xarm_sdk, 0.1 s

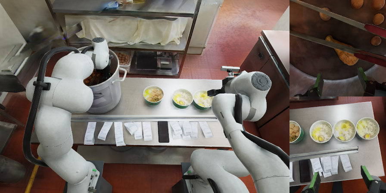R 343 -403 395, 46 -1 -89, 3 -100 3, 87. L 588 259 195, -3 0 -100, 100 2 -3, 76. Camera -189 -2 1129, 57 -1 -82, 2 -100 2
right.set_servo_cartesian([342.5, -403.1, 394.7, 178.3, -27.5, 2.2])
right.set_gripper_position(847)
left.set_servo_cartesian([588.1, 258.6, 194.7, -178.4, -0.1, 91.0])
left.set_gripper_position(740)

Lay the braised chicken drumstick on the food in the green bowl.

left.set_servo_cartesian([600.1, 263.1, 184.1, -178.3, -2.6, 94.5])
